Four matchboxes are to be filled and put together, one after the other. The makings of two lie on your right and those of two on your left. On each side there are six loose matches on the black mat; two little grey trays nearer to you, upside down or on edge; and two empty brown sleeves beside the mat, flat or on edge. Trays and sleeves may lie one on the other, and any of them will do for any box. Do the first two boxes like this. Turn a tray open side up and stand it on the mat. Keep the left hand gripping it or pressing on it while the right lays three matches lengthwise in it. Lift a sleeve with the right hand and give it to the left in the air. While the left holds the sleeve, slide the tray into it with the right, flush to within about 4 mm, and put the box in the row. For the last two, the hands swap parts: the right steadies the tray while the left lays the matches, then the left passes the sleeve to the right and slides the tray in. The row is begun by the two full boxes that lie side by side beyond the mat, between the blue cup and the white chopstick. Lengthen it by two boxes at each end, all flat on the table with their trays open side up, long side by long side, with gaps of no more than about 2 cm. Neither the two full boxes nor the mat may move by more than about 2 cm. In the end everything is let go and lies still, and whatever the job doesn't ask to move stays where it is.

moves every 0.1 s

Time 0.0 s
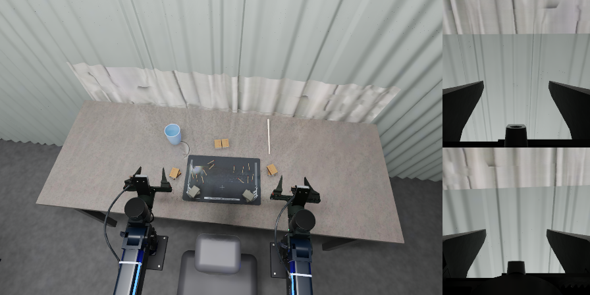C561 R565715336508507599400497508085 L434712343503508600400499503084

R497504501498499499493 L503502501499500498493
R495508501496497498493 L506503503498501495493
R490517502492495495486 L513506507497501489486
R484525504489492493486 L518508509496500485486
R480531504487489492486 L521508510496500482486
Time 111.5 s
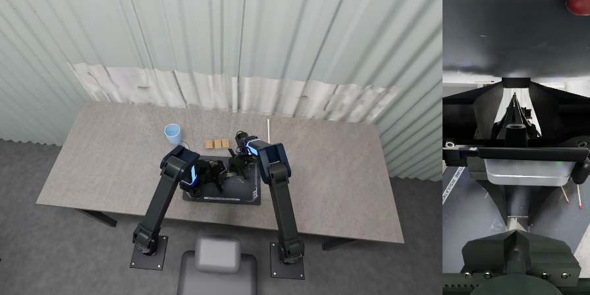C561 R509785369461590484457498590001 L506789368576554535458501591031

R501506497497502500500
R503505497
R504504500
R503502500
R503500499
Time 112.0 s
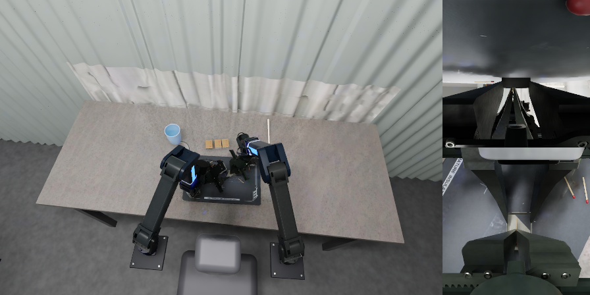C561 R510788369460590483459499591001 L506789368576554535458501591031

R503499499
R502499498
R502499498
R502499498
R502499498
R502499497
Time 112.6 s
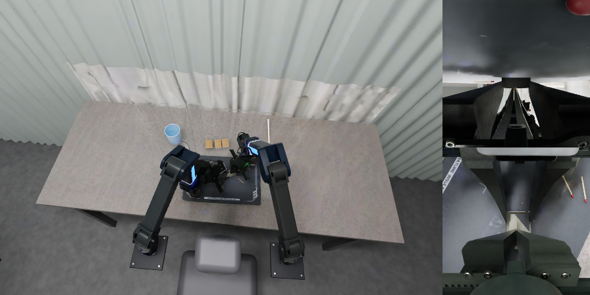C561 R510788369459590483459499591001 L506789368576554535458501591031

R502499497
R502499498
R501499498
hold
hold
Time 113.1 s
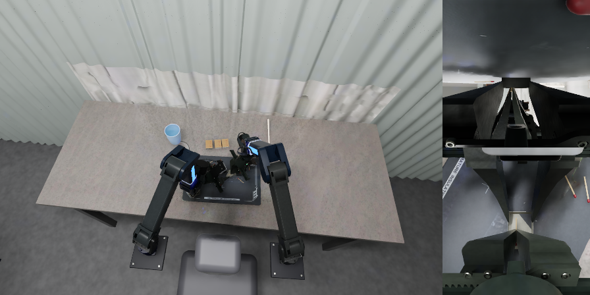C561 R510788368460590482458500591001 L506789368577554535458501591031

hold
R500498500501500500511
R500497500501500500511
R500491501501499500508
R501487501501497500500
R504485501501491499500
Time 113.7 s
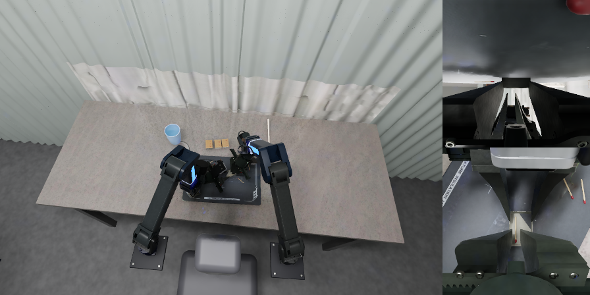C561 R511785368461590482457499590011 L506789368577554535458501591031

R507486503503486499500
R511491504503482498500
R514495504503480497500
R515499504504478497500
R516502503503478498500
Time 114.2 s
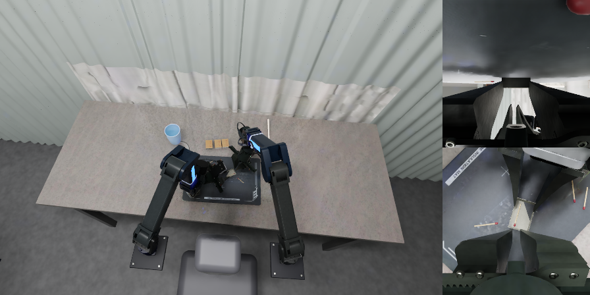C561 R516780371470593478435496576011 L506789368577554535458501591031

R516503504503478498500
R516503505504478498500
R515503505504477497500
R515504506504477498500
R515505505504478498500
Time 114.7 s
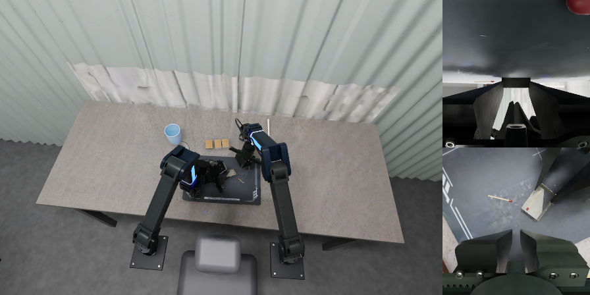C561 R524781374483596476411496545011 L506789368577554535458501591031

R516506505504478498500
R515506507504478498500
R514507507504478498500
R513508506503479498500
R511508506503481498500
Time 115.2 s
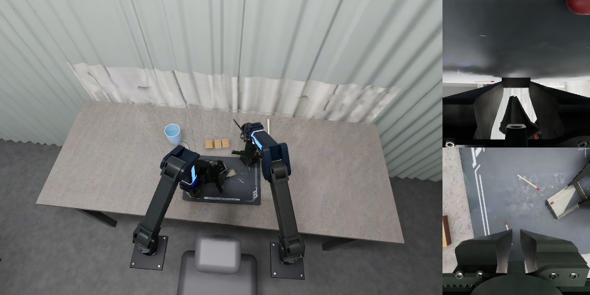C561 R531783377495597478401498514011 L506789368577554535458501591031

R507507504503485499500
R504507504502488500500
R503508503502490500500
R503509503502491500500
R502508502502493500500
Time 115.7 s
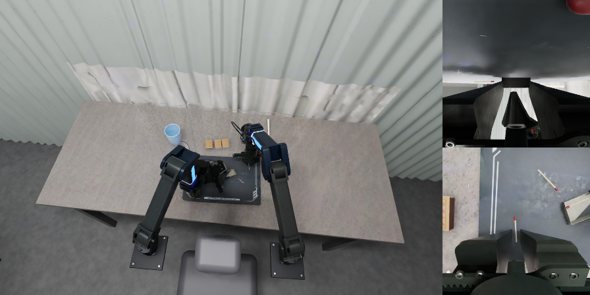C561 R533785378500598481400500497011 L506789368576554535458501591031

R501509501501495500500
R500509501501496500500
R499507501
R498505500
R497504499
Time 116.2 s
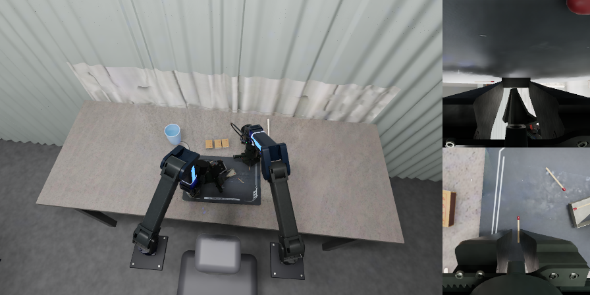C561 R534787379502598482400501492011 L506789368576554535458501591031

R497503499
R497503499
R497503499
R497502499
R498501500
hold
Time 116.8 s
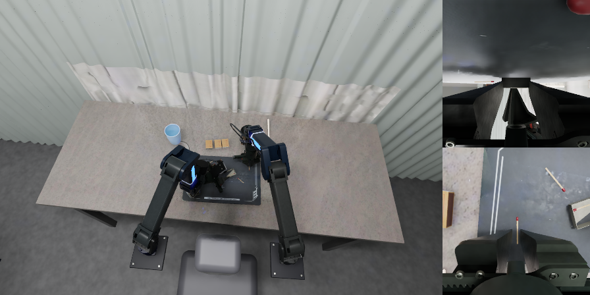C561 R534788379502598482400501491011 L506789368576554535458501591031

hold
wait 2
R500502500 L500501500
R500504500 L500502500
R500507500
R500507499
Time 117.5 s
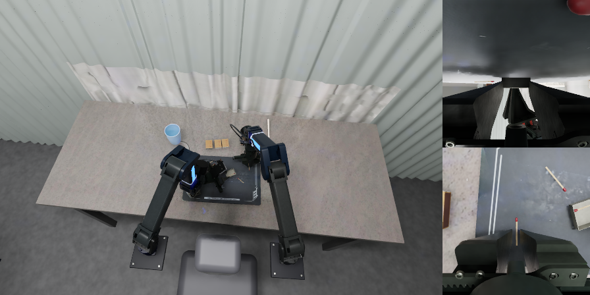C561 R534790379502598482400500491011 L506789368577554535458501591031

R500504500
hold
hold
hold
R500501500500500500495
R500501500500500500495
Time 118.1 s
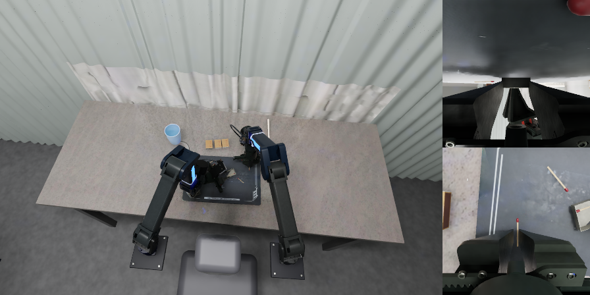C561 R534790379503598482400501491005 L506789368577554535458501591031

R498499499499500501494
R496497499
R495491499499502502500
R496485499499504501500
R496481498498510501500
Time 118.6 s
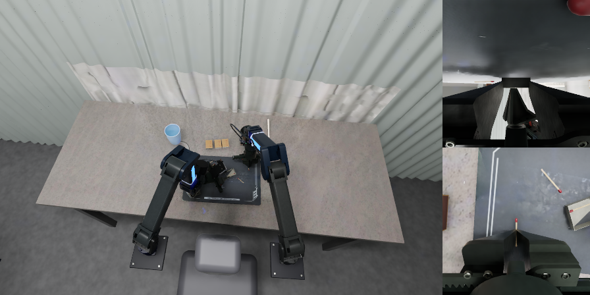C561 R533789378500598480400499493001 L506789368577554535458501591031

R493480498498516501500
R489484495496520501500
R487487494495521501500
R485490494495522501500
R485492494495523501500
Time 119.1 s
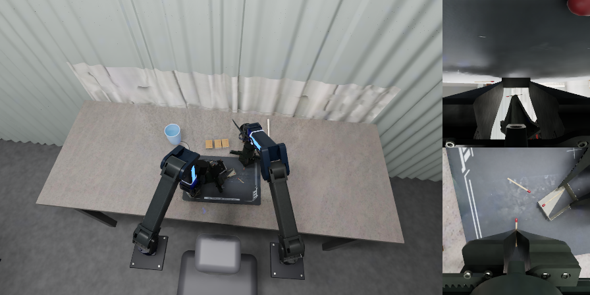C561 R526784376490597476403496524001 L506789368577554535458501591031

R484492494496523501500
R484493494496522501500
R484494494496522501500
R485495495495523501500
R485495495495523501500
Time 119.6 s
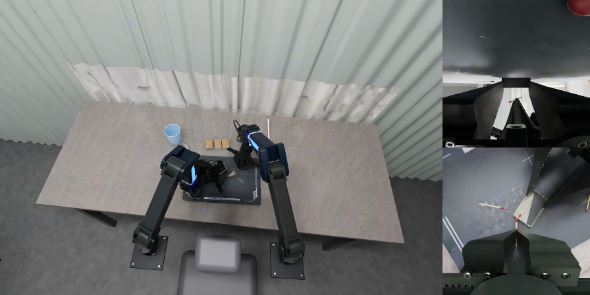C561 R518782373478594475417495555001 L506789368577554535458501591031

R484495495496523501500
R484496495496522501500
R484497496496522502500
R485499497496523501500
R485500497496523501500
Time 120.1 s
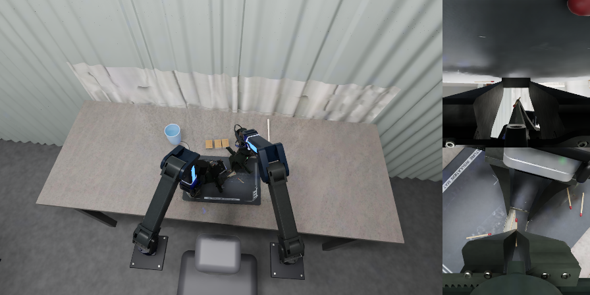C561 R511782371467591477437497578001 L506789368577554535458501591031

R488502499496520501500
R492505500496518501500
R497503501498511500500
R500503502499506499500
R502503503500504499500
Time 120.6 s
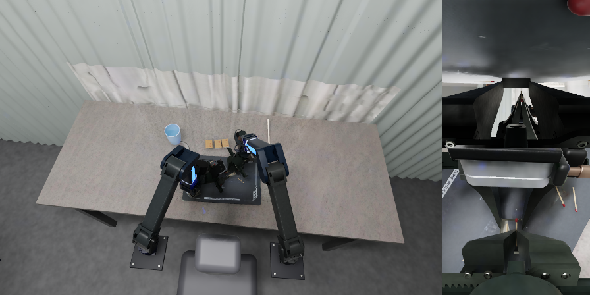C561 R507785371459590482456498590001 L506789368577554535458501591031

R503505501499503499500
R505506501499502498500
R508506501
R507503503
R507501504
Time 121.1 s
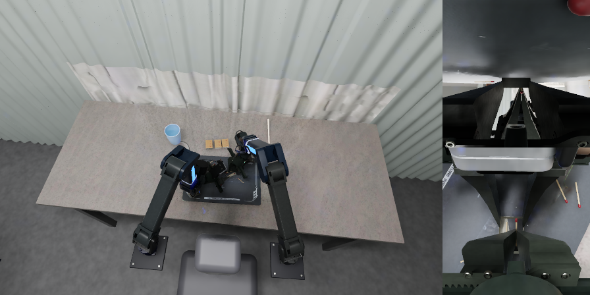C561 R507787371459589482457499590001 L506789368577554535458501591031

R506501503
R506500502
R505500501
R505499501
R504499501
R504499501
